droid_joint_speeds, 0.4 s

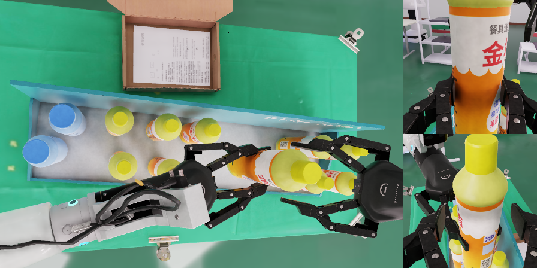R joints 112 -26 -94 74 -13 -62 -8, 420 -60 468, 23 91 -34, 97 -24 0, 71. L joints -71 52 50 -55 28 69 20, 426 -51 411, 22 -97 0, -98 -22 0, 45. Camera 464 180 889, 2 -26 -96, -3 -96 26

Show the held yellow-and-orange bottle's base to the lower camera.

[0.15, 0.08, -0.02, -0.30, -0.12, -0.40, 0.05, 0.33, 0.00, 0.00, 0.01, 0.00, 0.00, 0.00, -0.02, 0.70]
